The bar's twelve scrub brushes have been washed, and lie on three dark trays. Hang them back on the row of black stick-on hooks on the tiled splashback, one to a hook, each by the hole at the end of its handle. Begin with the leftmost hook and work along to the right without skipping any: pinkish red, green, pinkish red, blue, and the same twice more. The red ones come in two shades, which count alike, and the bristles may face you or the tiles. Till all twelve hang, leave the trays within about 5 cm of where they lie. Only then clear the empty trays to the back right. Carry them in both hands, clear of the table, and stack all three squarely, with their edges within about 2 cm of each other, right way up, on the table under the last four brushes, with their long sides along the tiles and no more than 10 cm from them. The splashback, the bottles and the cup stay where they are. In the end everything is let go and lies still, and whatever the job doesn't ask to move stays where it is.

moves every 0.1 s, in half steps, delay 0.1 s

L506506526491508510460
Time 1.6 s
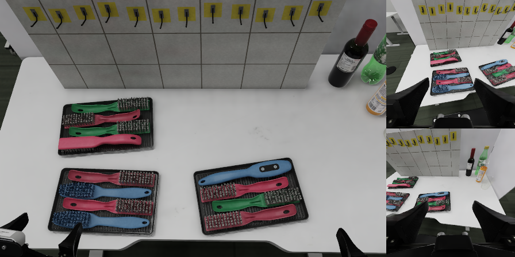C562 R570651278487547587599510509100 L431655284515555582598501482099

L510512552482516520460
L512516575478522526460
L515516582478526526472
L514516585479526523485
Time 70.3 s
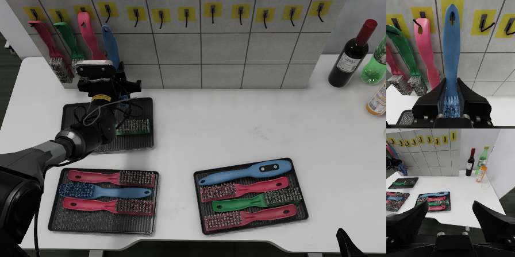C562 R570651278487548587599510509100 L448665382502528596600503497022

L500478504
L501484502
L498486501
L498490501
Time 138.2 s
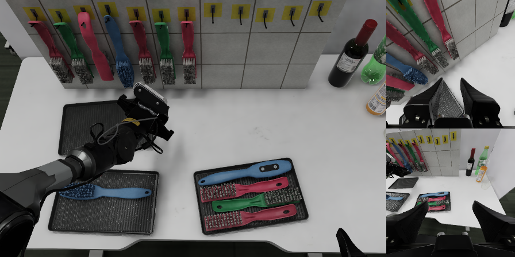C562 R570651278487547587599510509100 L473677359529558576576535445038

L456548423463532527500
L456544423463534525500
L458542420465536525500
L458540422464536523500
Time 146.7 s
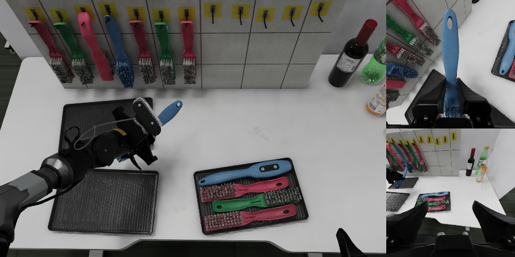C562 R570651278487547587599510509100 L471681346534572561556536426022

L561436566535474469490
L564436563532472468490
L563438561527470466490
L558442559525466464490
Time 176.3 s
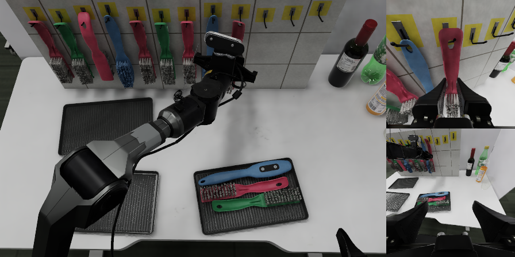C562 R570651278487547587599510509100 L521660386534538586592506461022

L503498512
L502500516
L500502517
L501500514
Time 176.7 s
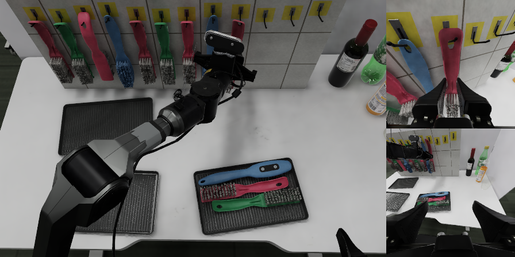C562 R570651278487547587599510509100 L521660387533538586592507461022

L500500511
L501498508
L500498506
L500498506
L500498506
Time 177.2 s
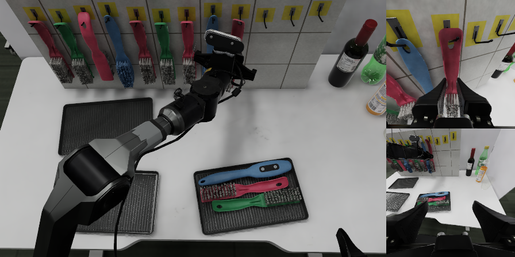C562 R570651278487547587599510509100 L521661388534538586592507461022

L500498504
L500498504
hold
hold
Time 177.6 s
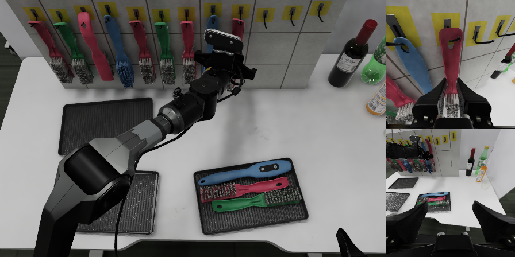C562 R570651278487547587599510509100 L521661388535538586592505461022

hold
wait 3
R489508511493488492460 L500498500500500500517
R480516521486476486460 L500498500500500500517
R472524528481466479460 L492498480500500500513
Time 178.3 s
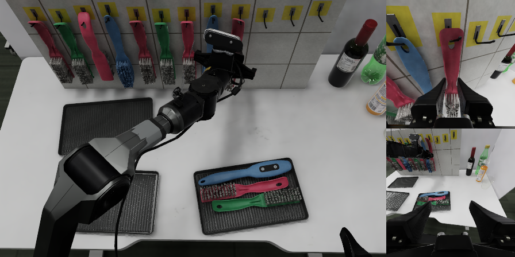C562 R570652279486550586599509511075 L520661389534538586592504461030

R467524530482462477473 L492498454
R467528530482462475486 L482500434
R464530529482462475500 L482498421
R463530527480462478500 L472500425503504501500
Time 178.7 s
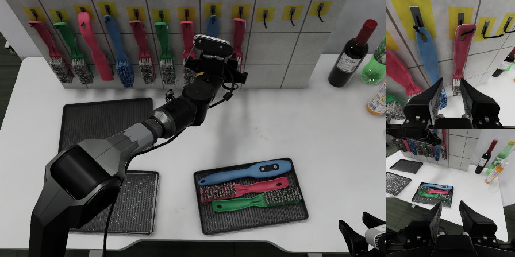C562 R566656283478562575595498530039 L515662384532540586593503464038

R461530526480460478500 L463504433
R461530526483462479500 L452506444501504504500
R461526526485462478500 L444508451500504504500
R464524529486464475500 L440510457
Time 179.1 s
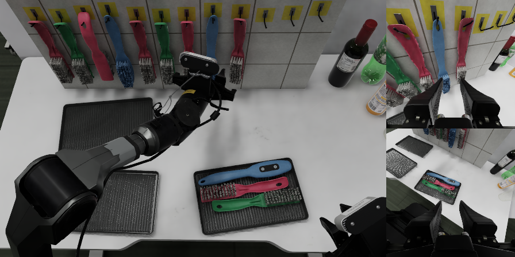C562 R559662287470574560585492552039 L507664374533541585593502463038

R468522532486466475500 L434510464499502503500
R467522530488464475500 L435512466497502503500
R465524531489460477500 L437510465496504506500
R462526530489460477500 L438512464495504504500
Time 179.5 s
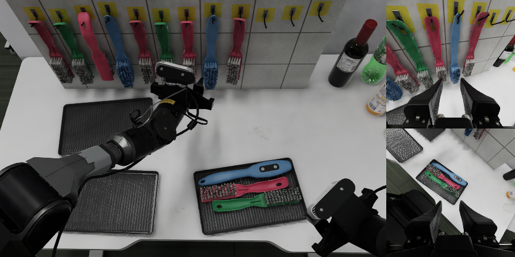C562 R554667291471584546572488568039 L494666370531542585594502465038

R461528531487460477500 L438514462493506505500
R460528529487460477500 L438514462491506506500
R460530529487460477500 L438514462491504506500
R460532529487460477500 L438516462489504504500
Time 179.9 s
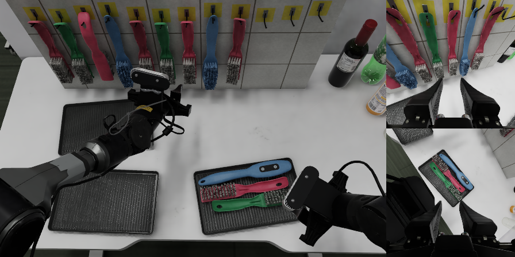C562 R548672295474592531554487583039 L481667366529546584594501466038

R461534531487460477500 L438518462486502503500
R461534531487460477500 L437518460484502504500
R462536530487458477500 L439518460483502505500
R463536527489458477500 L438518458482502503500
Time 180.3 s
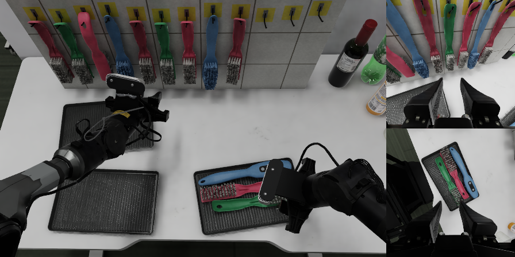C562 R541679300481597516533491594039 L469668362527552581595499469038

R465540525489456477500 L437520456479502502500
R466542522486456475500 L436520452477500501500
R467544520486456475500 L434518448475496503500
R480530510491470482500 L459516460484504502500
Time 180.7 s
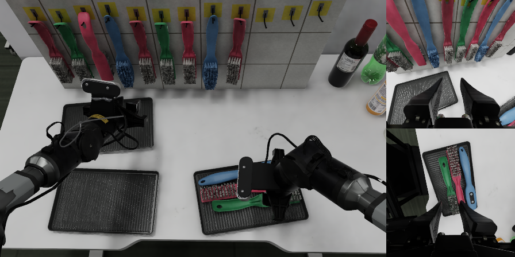C562 R535686305490599506510495599039 L456670357524560576596495474038

R481536507492472484500 L456514459486506501500
R478546511491468482500 L448516456483506500500
R484556508492474486500 L436516448481504501500
R494556502496484491500 L436516446480502504500
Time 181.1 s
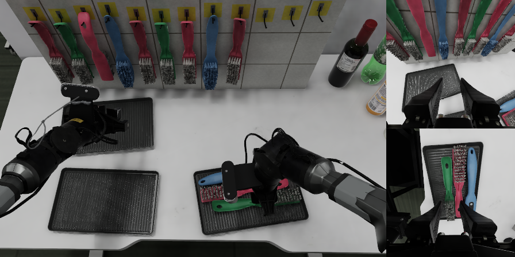C562 R531694307498600499494501600039 L446671352522567571597492478038

R500536500499492496500 L436520446480500508500
R500520500 L436524446478498511500
R503508497 L460520458484500508500
R504504494 L465520460485500510500
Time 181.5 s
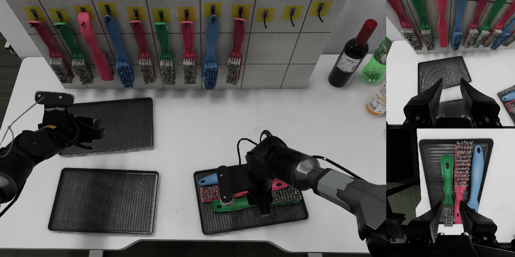C562 R530699308500600498490502599039 L433672345517574565598492482038

R504504494 L466518462485500510500
R504504494 L463518461485500510500
R504504494 L477516468488502509500
R503502497 L485514472490502508500
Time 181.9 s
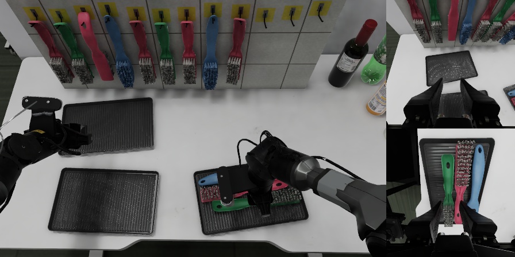C562 R530699308501600498489502599039 L426673341512578561599496486038

L485514474490502508500
L485514474490502506500
L488512475491502506500
L490510476491502506500
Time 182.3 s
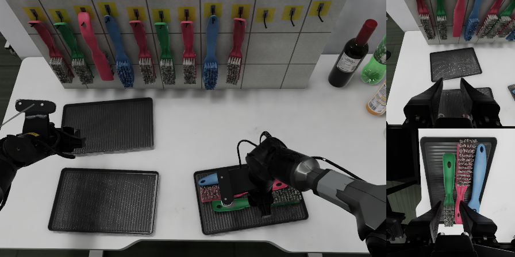C562 R531699307501600498488502599039 L422673339509580559599498488038

L493510477491502506500
L493512477491502506500
L492512480491502506500
L497510482493504505500
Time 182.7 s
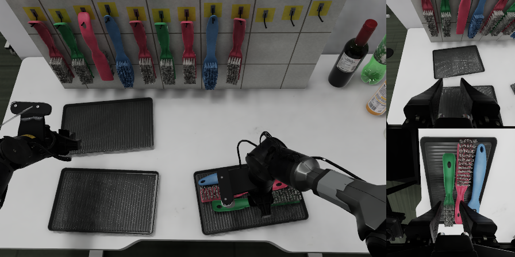C562 R531699307501600498488502599039 L419674337506582557600499490038

L502508484495506504500
L506508487497506503500
L506508489497506503500
L508508488497506503500
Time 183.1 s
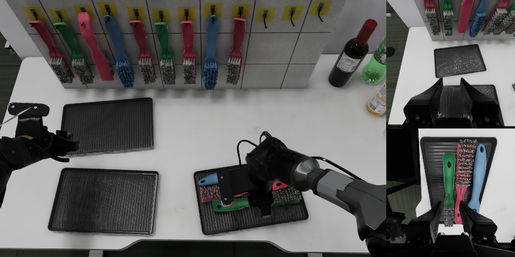C562 R531699307501600498488502599039 L418674337505582557600500491038

L508508488497506503500
L507508491496506501500
L505506496
L503502497
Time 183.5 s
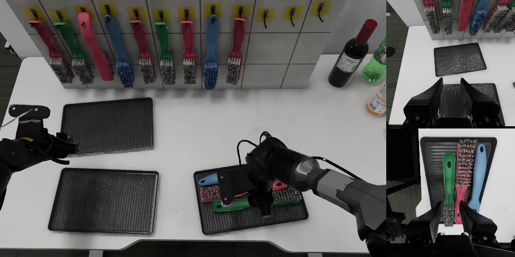C562 R531699307501600498488502599039 L418675335505583556600501490038

L504502499
hold
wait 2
R496504495500502500491
R490508491500504500491
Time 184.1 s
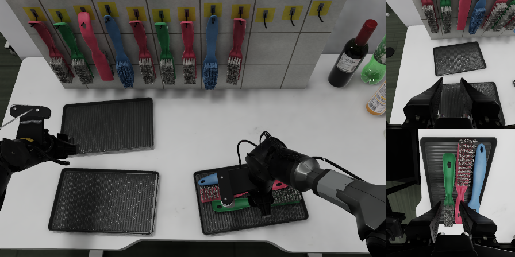C562 R530699307501600498488502599036 L419675335505583555599501489038

R493522492500504500495
R496532495
R500536500
R501532502
